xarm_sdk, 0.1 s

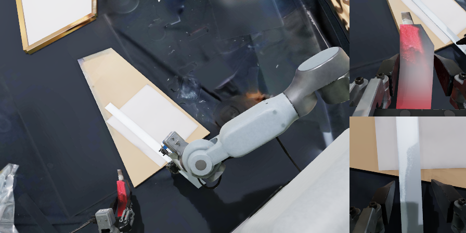R 329 46 31, 30 4 -95, 16 -99 0, 48. L 325 247 93, 54 -61 -58, -54 -78 32, 43. Camera 143 200 1126, 26 -22 -94, -64 -77 0
right.set_servo_cartesian([329.0, 45.6, 31.5, 179.7, -17.4, 9.1])
right.set_gripper_position(400)
left.set_servo_cartesian([324.9, 247.2, 92.9, 151.2, -48.4, -12.1])
left.set_gripper_position(356)

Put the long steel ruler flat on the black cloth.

right.set_servo_cartesian([325.0, 49.3, 24.3, 180.3, -17.0, 9.2])
right.set_gripper_position(405)
left.set_servo_cartesian([327.9, 277.7, 82.1, 168.1, -53.6, -34.8])
left.set_gripper_position(184)
